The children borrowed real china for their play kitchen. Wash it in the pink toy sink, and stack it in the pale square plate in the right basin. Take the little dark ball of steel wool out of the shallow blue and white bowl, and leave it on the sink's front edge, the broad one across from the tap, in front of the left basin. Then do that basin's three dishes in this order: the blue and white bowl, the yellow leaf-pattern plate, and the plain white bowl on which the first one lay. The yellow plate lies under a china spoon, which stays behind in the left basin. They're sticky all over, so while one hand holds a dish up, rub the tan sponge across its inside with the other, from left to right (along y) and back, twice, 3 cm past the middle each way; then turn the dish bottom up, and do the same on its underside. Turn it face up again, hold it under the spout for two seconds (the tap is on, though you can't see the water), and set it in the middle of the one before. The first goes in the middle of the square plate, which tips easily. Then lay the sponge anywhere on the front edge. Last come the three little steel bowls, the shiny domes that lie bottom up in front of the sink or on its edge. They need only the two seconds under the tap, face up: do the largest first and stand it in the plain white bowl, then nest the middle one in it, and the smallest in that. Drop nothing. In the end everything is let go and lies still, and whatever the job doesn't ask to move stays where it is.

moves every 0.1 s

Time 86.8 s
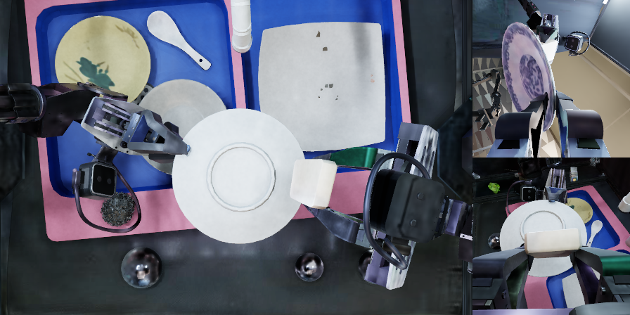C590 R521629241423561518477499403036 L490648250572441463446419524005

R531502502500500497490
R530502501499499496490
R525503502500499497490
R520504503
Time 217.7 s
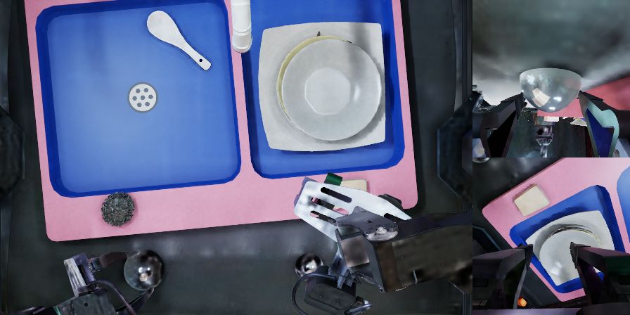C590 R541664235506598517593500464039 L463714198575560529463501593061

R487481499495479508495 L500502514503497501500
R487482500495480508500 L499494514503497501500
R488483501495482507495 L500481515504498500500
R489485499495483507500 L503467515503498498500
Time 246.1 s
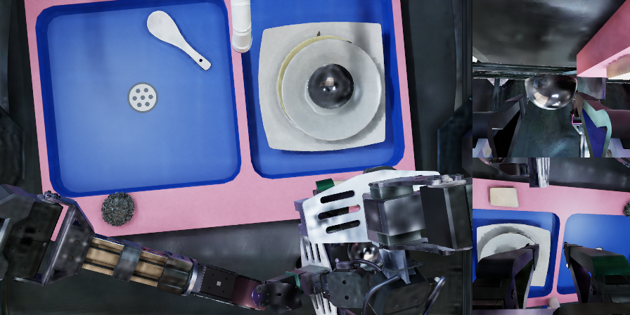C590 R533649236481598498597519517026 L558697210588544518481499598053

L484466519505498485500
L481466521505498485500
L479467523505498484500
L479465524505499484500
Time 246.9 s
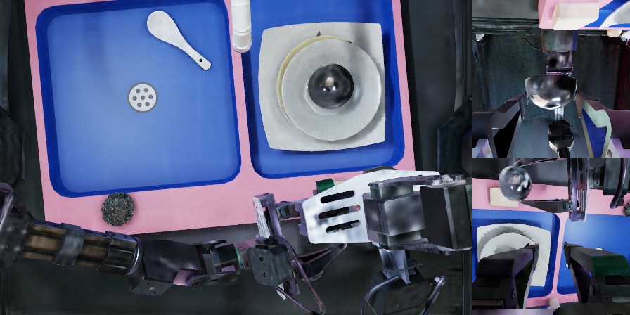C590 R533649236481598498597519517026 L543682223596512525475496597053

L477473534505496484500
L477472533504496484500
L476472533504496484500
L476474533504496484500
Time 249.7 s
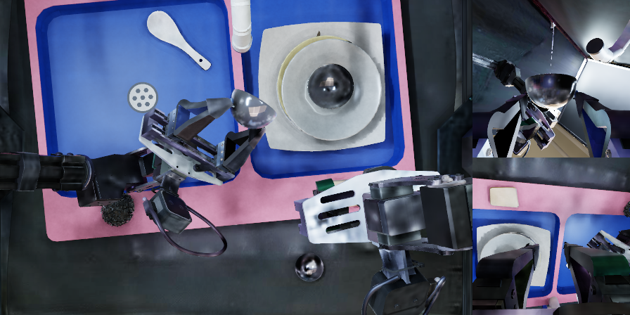C590 R533649236481598498597519517026 L508650262574440531433439541053

L502506504544465519500
L502507503544465519500
L503506504544466519500
L503506504544466519500
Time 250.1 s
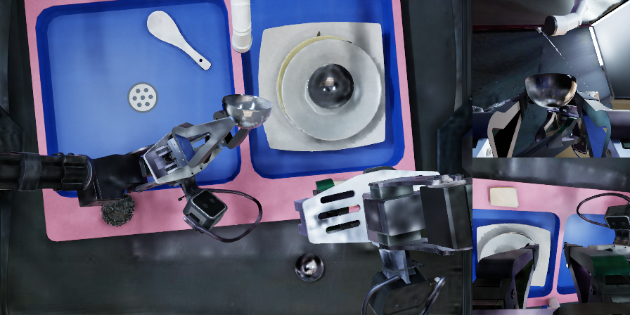C590 R533649236481598498597519517026 L507649262575441529453421460053

L503507505544465519500
L503508506544465519500
L503507507544465518500
L503506507544465518500
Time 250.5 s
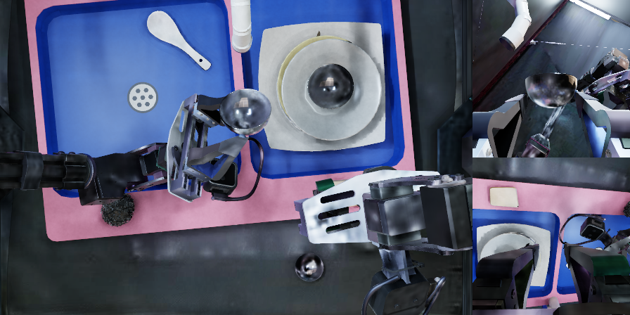C590 R533649236481598498597519517026 L507649261576442530501455411053

L503506506544465518500
L502506506545465519500
L503506505528478512500
L502506506511490505500
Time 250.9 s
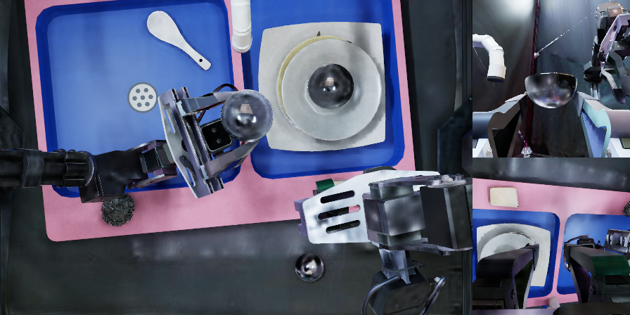C590 R533649236481598498597519517026 L507649261576443531538500407053

L502505505502497501500
L502506505
L502506505
L502505505
L502506505
L502506505
L502506505
L502506505
L502506505
L502506505
L502506505
L502508510500497501500
L502510515500496501500
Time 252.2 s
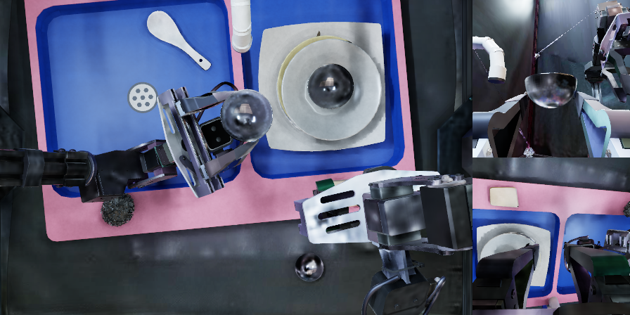C590 R533649236481598498597519517026 L507649261576443531539501408053

L500514529500493501500
L499517539499491501500
L499514534499492501500
L499515535499492501500
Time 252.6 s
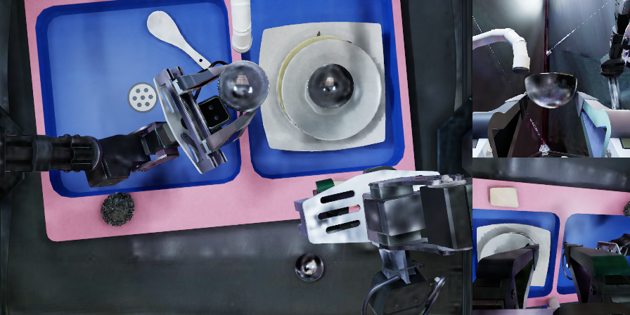C590 R533649236481598498597519517026 L506653271573443538547502412053

L499516537499492500500
L499514530500494500500
L499511526500494500500
L500510519499496500500
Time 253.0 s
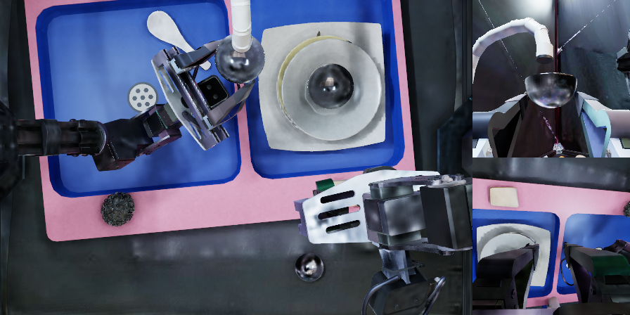C590 R533649236481598498597519517026 L505655280571443542553502415053

L501508513
L501507510
L501506507
L501505506
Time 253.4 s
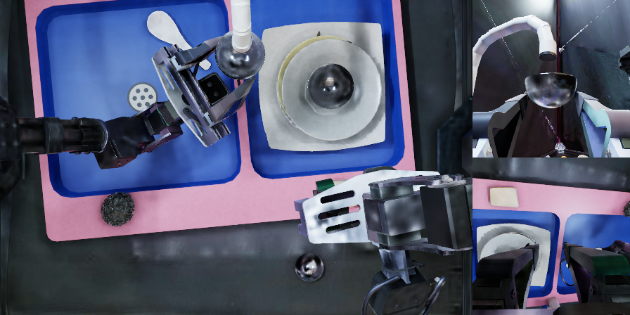C590 R533649236481598498597519517026 L505656281570443543554502416053

L501505506
L501505506
L501505506
L501506506
L501506505
L501505505
L501506506
L501505506
L501506506
L501506506
L501506506
L501505506
L501506505
L501505506
L501505506
L501506506
L501506506
L501506506
L501506506
L501505506
R496498507 L501504501499500500500
R492497513 L502503495499502500500
R485495526 L503499486500504500500
R481493536 L503495477499506500500
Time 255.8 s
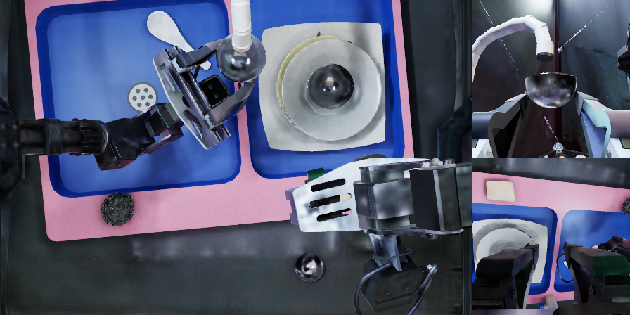C590 R530648239481598498596519519026 L505656280571443542553502415053

R479493538 L504493471499507500500
R479493539 L503490470499507500500
R479492538 L502491473500506500500
R480492538 L502491474500506500500
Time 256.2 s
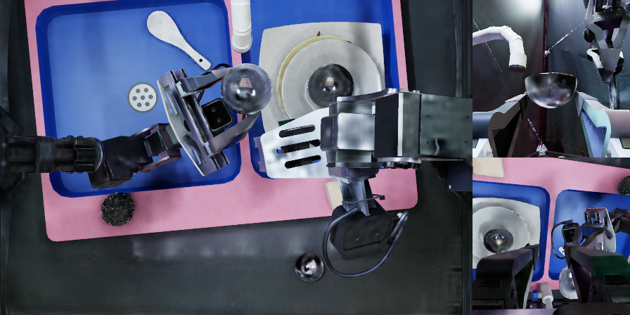C590 R523646252481598498596519518026 L507653269574443536545501411053

R486494528 L501494482500504500500
R487498524 L500496487500503501500
R487501521 L500497490500502501500
R489503518 L501498492
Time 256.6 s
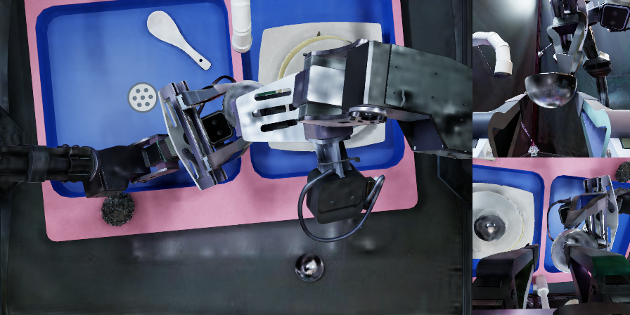C590 R516646261481598498597519518026 L507650263576443533541502409053

R493507512 L500500494
R496510507 L500501498
R497511502
R499512503
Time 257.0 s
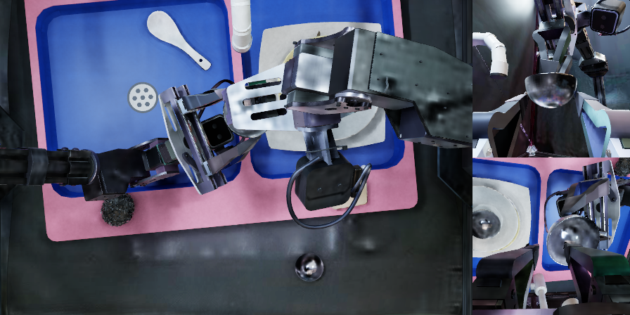C590 R514648263480598498596520517026 L508650262576443532540502408053

R500512503
R500512502
R501511502
R501511502
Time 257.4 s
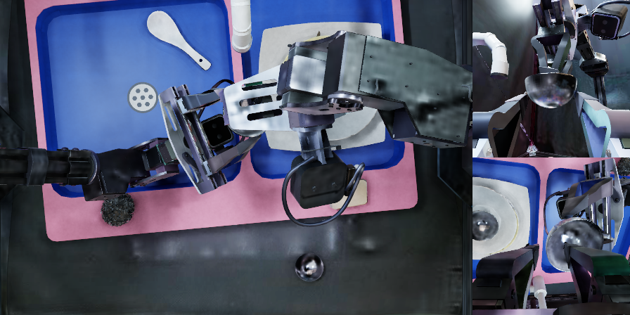C590 R514651264480598498596520517026 L508650262576444533541502409053

R501509501
R502506502
R502504502
R502503502500500499494
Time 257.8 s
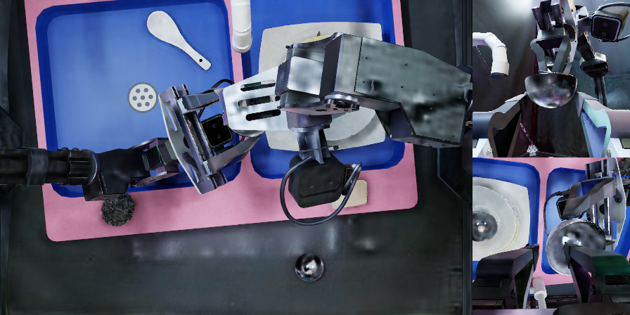C590 R513652264480598498596520517025 L508650263576444533541502409052

R502503501500500499494
R502503502500500499488
R502502501500500499488
R502502501500500500490
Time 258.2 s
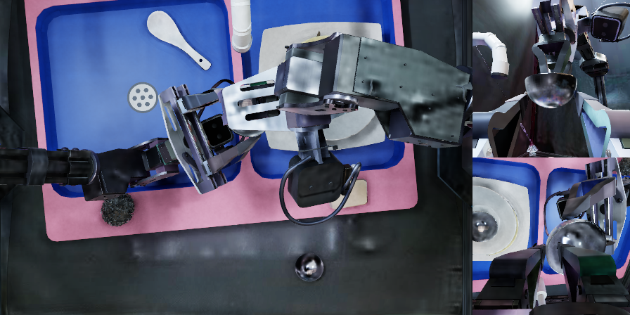C590 R513652264480598498597520517011 L508650263576444533541502409052

R503502501500500500493
R503502502500500500494
R503502501500500499495
R503502501500501499495
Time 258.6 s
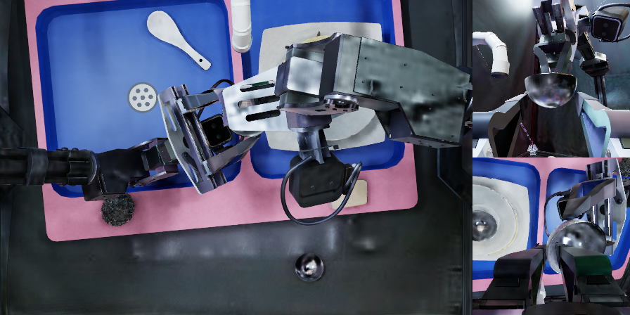C590 R513652264480598498596520518007 L507651263576444533541502409052

R503501501500501499504
R503501501
R502503501
R502502502
R502502501
R502502501
R502501501
R502503501
R502502501
R502502502
R502502501
R502501502
R502503502
R502501502
R502502501
R502502502
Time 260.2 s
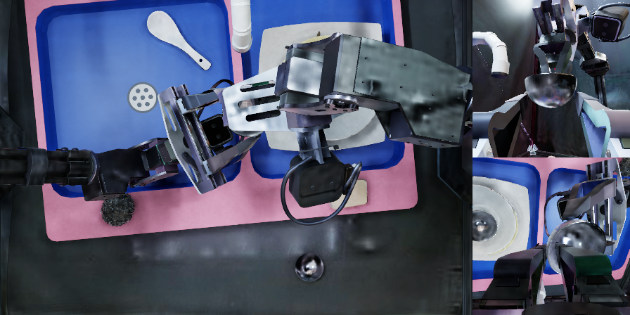C590 R513652264480598498596520518007 L507651263576444533541502409052

R502502502 L500499500500501500514
R502502502 L500498500500501499511
R502502502 L500499500500501500507
R502502502
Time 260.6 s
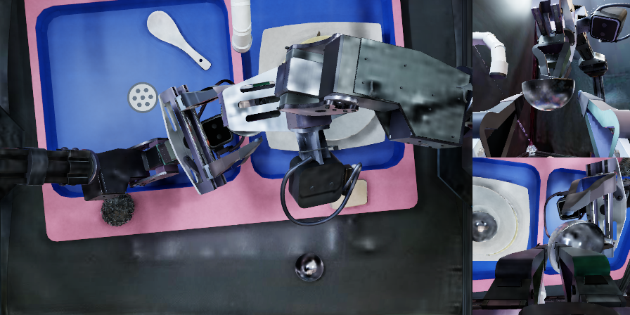C590 R513652263480598498596520518006 L508651262576444532540502408062

R510494504 L499500501
R518485507 L498500501
R530488510 L494500499
R538494514 L490500499
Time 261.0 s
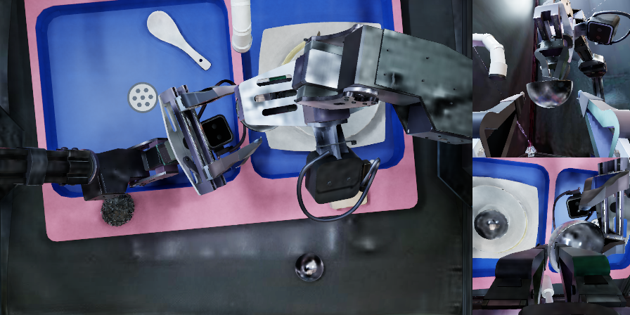C590 R520651265482598498597518517006 L507650262576443531540502408062

R542500514 L487501497
R529501510500500502504 L490503499
R529504509 L483502496
R533508510 L476502494
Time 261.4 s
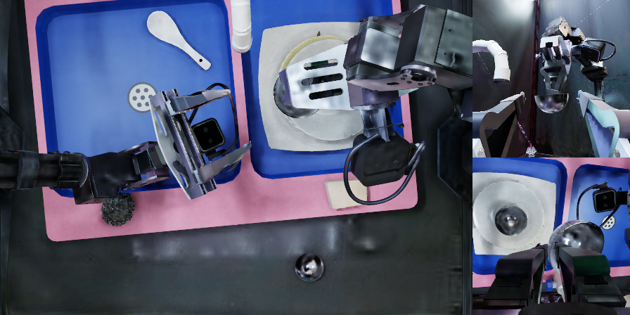C590 R531652269481598498597519517005 L503649260576443531540502408062

R537509511 L471501491
R535515513500500503500 L475495492
R532523512499500503500 L478491495
R525522509499500503500 L484492498
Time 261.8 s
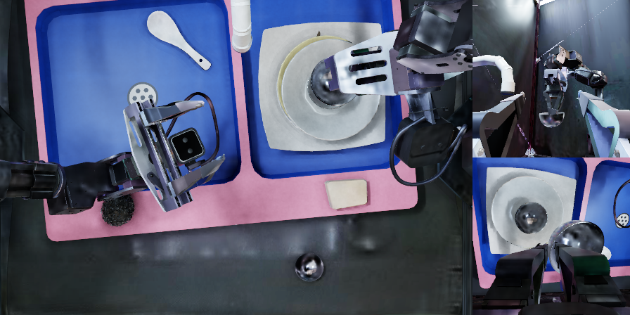C590 R543658274479598498596521517005 L495646256575442531539501408062

R519527508499500504500 L491499500486509497500
R514534506499500505500 L495504502474519492500
R511533505499500505500 L497506502471521491500
R507537504499500505500 L498507502472520491500
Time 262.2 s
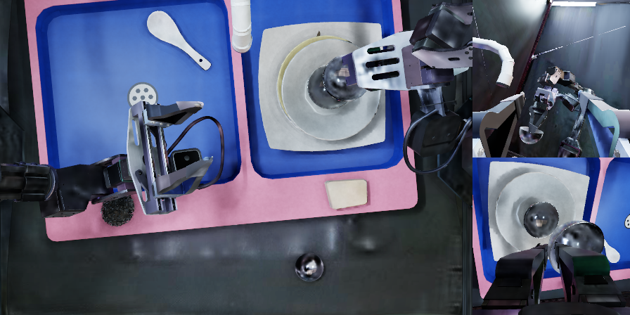C590 R547669276474596497595526517005 L494644256575441531517472406062

R503539504499500505500 L498506502471521491500
R501543504499500506500 L498507502470522491500
R501529503499500504500 L499506502480514494500
R502530503499501503500 L498505502476517492500
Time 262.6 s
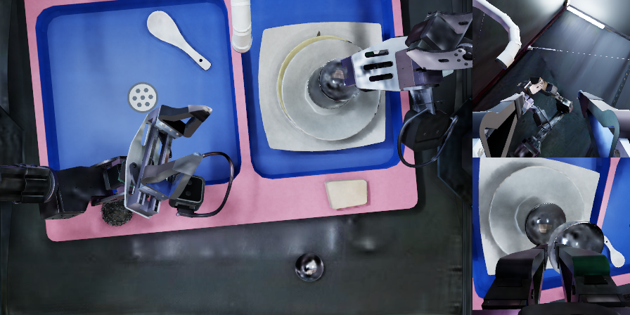C590 R547680277468595496593532517005 L494645257575441530489443418062

R501536502499500504500 L499507503468524489500
R501533503499500503500 L499506502471521491500
R502530503 L499505501468524489500
R502529501 L499506501461530486500
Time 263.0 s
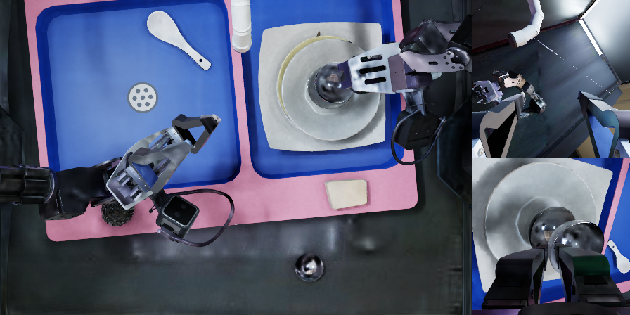C590 R547690277464593496592536517005 L494645257574440530456422455062

R502527501 L499505502455534484500
R502522501 L498505501454535483500
R502514501 L498504502453535483500
R502508500 L498505502454534484500
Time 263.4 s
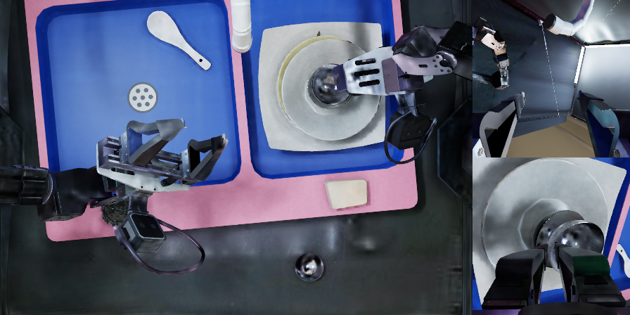C590 R547696277464593496592536517005 L495645257573438530431432527062

R502505500499501500514 L498506502454534484500
R503504500499501500509 L498507502454534484500
R502503500 L499508502454534485500
R503504501 L498507503454535485500
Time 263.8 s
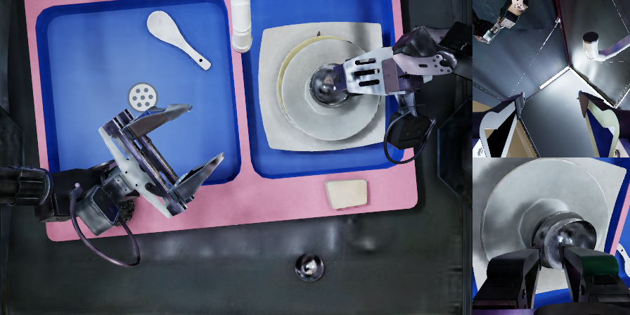C590 R547696277463593496592537516015 L495645256572438532447482583062

R502496500 L501513498470522495500
R502489500 L505517494487508505500
R502476500 L511525483495503513500
R499464500 L515530476495503518500
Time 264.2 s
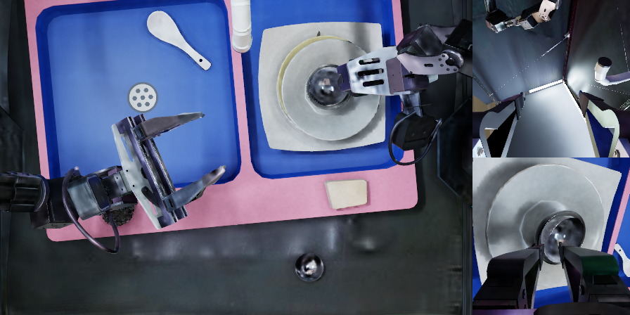C590 R548692277464593495592536516014 L498649252578447533460499592062

R498468500 L513525479496502515500
R495469493501499499500 L513523479496502515500
R492467485 L515525479495502516500
R491470483501498499500 L514523480495502515500
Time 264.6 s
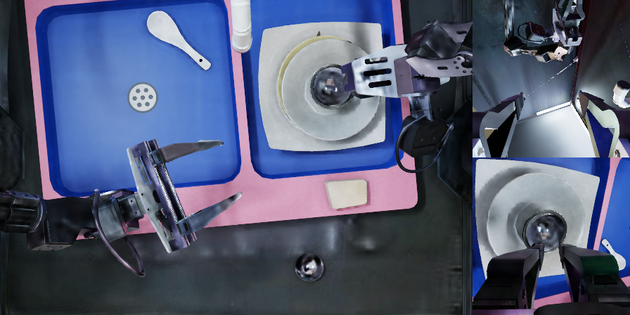C590 R547682275466594495593535515014 L502656245586461533463497593062

R490473479501498498500 L513523481496502514500
R488473475501499497500 L513522481496502514500
R486471470501499497500 L514524480496502515500
R489480479 L509519486497501511500
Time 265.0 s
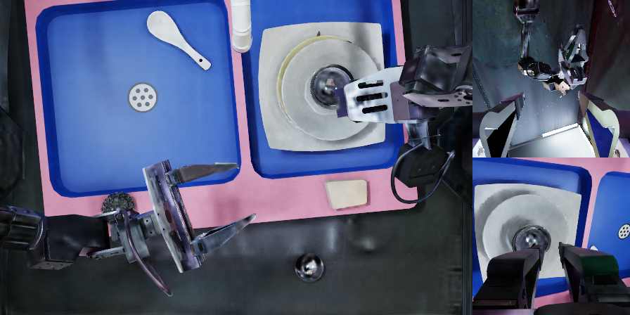C590 R544673265469595496594531515014 L508662236592478531467496594062

R490481480501498498507 L509519486497501511500
R488478478502499498507 L511522484497501513500
R486474470501498497500 L513526479496502516500
R489481477 L509522484497502512500
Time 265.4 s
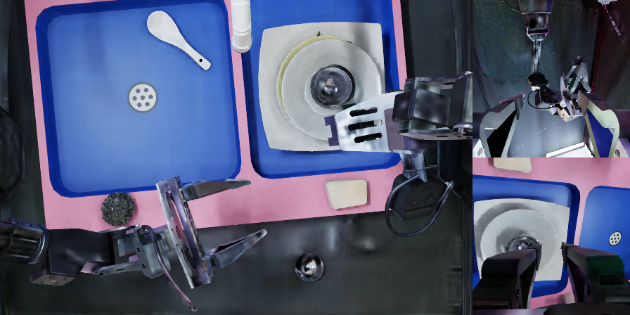C590 R541666258472596496595528516020 L511666231595490530469495595062

R490482478501499498500 L509524484497502512500
R487478476501500498500 L511526483497501513500
R486474469501499497500 L513529478497502515500
R490482478501498498500 L509523484498502512500
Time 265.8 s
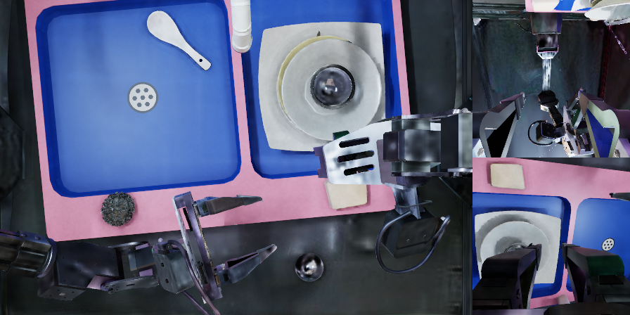C590 R538659248476597497596524516020 L516672224596505528472495596062

R490481479501498498506 L510524483497502513500
R488477476501499497506 L513526480496502515500
R488476472501499497500 L513528478496502515500
R490480476 L513531473495503516500
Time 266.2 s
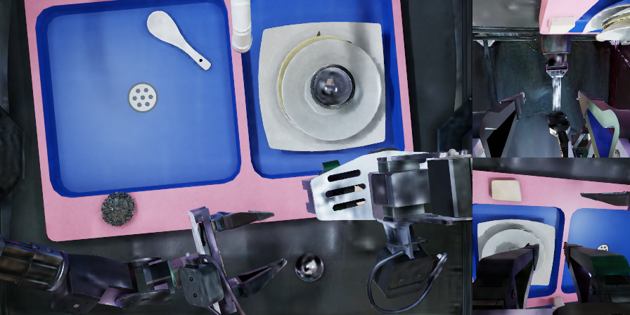C590 R535652240480598498597520517026 L520678218595520525476494597062

R492485482 L515532472495503518500
R493489489500499500500 L512528475495503515500
R496492494 L513527474494503515500
R497495497 L515529472494503517500
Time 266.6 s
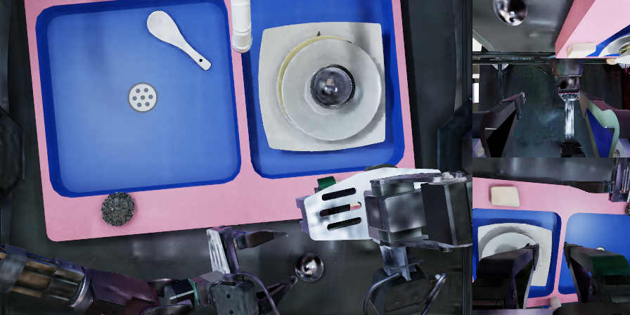C590 R533649237481598498597519517026 L525685210591536521480494598062

R497497498 L513525476495502515500
R498497498 L512525476494501514500
R498498498 L511526478494501513500
R498497498 L510525479494502513500
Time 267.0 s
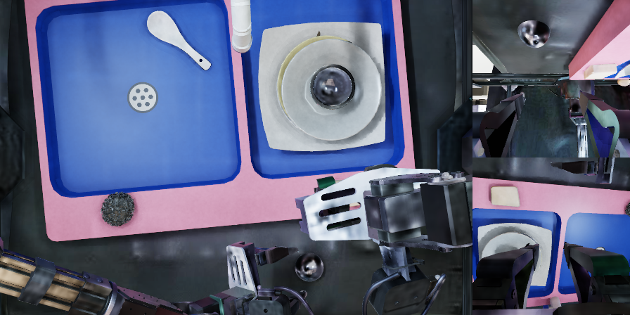C590 R533649237481598498597519517026 L530694202583553517484495599062

R498497498 L508518484495501509500
R498497498 L507517490496500505500
R498497497 L506516495497500503500
R498497498 L506516499
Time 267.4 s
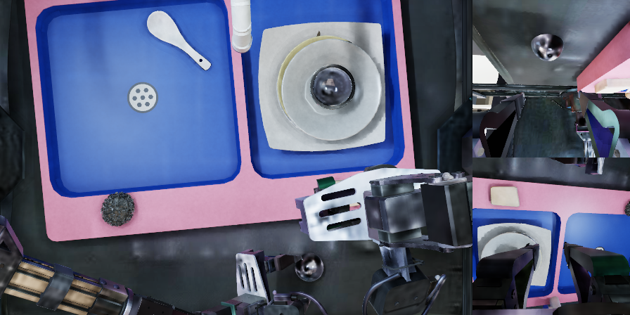C590 R533649237481598498597519517026 L532698198579559514485497599062

R498498498 L505513499
R499498498 L505511500
R499499498 L506512501
R499499498 L506511502
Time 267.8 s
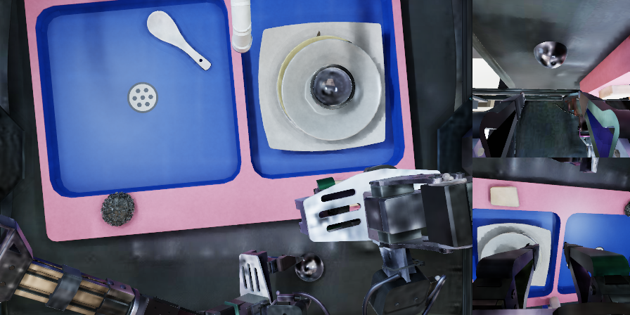C590 R533649237481598498597519517026 L533702197579559514486496599062

L506511503
L504508503
L504505504
L503504504
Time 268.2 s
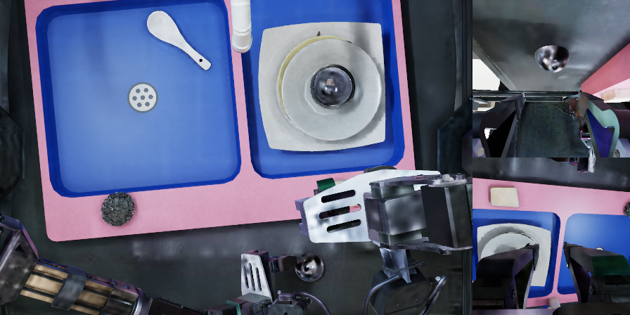C590 R533649236481598498597519517026 L533703197579559513486496599062

L503503503
L503503503
L503503504
L503503504
L503503504
L502503504
L503502503
L502503503
L502503504
L502503503
L504508505
L506512506
L510520508
L513524508
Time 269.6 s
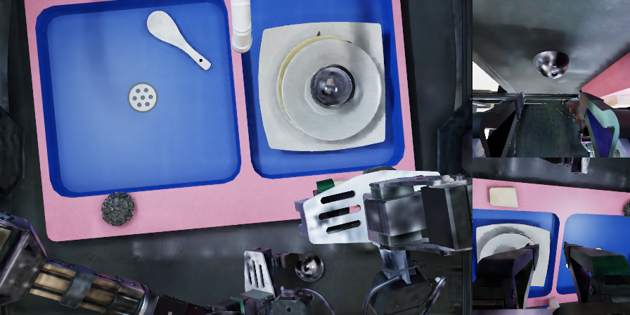C590 R533649236480598498596520518026 L535707197579559513486496599062

L512526508
L509525506
L507520504
L505517504
